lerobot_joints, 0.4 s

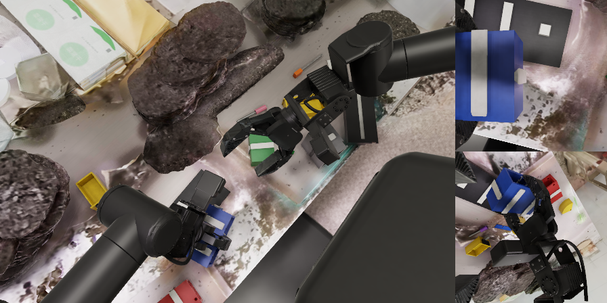R joints -10 -73 44 -119 16 -23 21, 304 -77 256, 18 83 -53, 60 33 73, 108. L joints -67 31 -98 -108 82 69 14, 261 50 89, -10 -17 -98, -95 -28 14, 88. Camera 178 68 946, 22 -23 -95, -72 -69 0
{"right_j1.pos": -10.0, "right_j2.pos": -73.1, "right_j3.pos": 44.5, "right_j4.pos": -119.2, "right_j5.pos": 15.6, "right_j6.pos": -23.0, "right_j7.pos": 20.7, "right_grip.pos": 100, "left_j1.pos": -66.6, "left_j2.pos": 31.3, "left_j3.pos": -98.4, "left_j4.pos": -107.7, "left_j5.pos": 82.2, "left_j6.pos": 68.6, "left_j7.pos": 14.5, "left_grip.pos": 82}

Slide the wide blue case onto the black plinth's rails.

{"right_j1.pos": -9.7, "right_j2.pos": -64.0, "right_j3.pos": 47.8, "right_j4.pos": -105.5, "right_j5.pos": 21.8, "right_j6.pos": -29.9, "right_j7.pos": 18.4, "right_grip.pos": 100, "left_j1.pos": -65.5, "left_j2.pos": 25.2, "left_j3.pos": -104.2, "left_j4.pos": -105.1, "left_j5.pos": 75.8, "left_j6.pos": 71.4, "left_j7.pos": 17.1, "left_grip.pos": 43}
